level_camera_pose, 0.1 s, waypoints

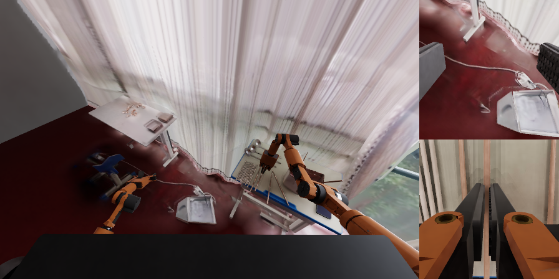R 359 842 541, 2 100 4, 85 0 -53, 3. L -398 813 499, -1 67 74, 100 0 2, 72. Base. Camera 883, 0 70 71, 100 1 0
R590710385502600504585500447003 L400703375499567574600500502072 B500500500

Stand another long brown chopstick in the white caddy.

R593691385513596524586501449000 L401703375499567575600500502072
